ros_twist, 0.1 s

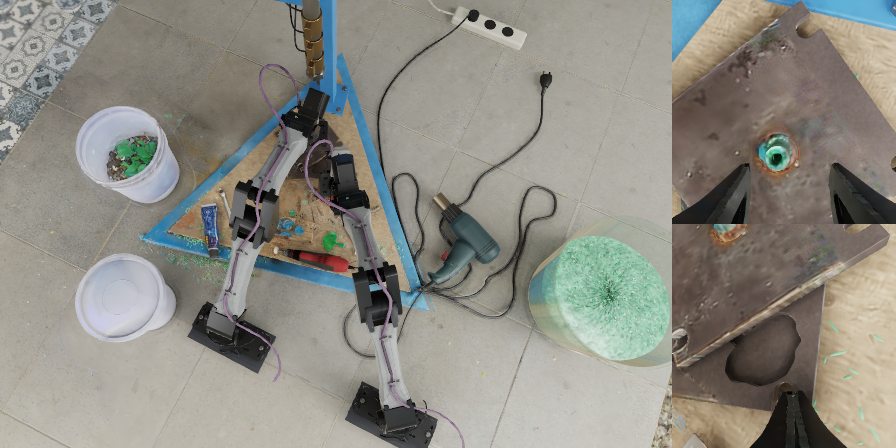R 503 198 23, 41 51 -75, 54 -80 -26, 0. L 577 296 55, 34 16 -93, 42 -91 0, 42. Camera 77 -31 1291, 23 11 -97, 44 -90 0

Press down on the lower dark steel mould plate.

right_twist: {linear: {x: 0.000, y: 0.002, z: -0.011}, angular: {x: 0.00, y: 0.00, z: 0.00}}
right_gripper: {position: 0.000}
left_twist: {linear: {x: 0.003, y: 0.000, z: -0.031}, angular: {x: 0.00, y: 0.00, z: 0.00}}
left_gripper: {position: 0.041}
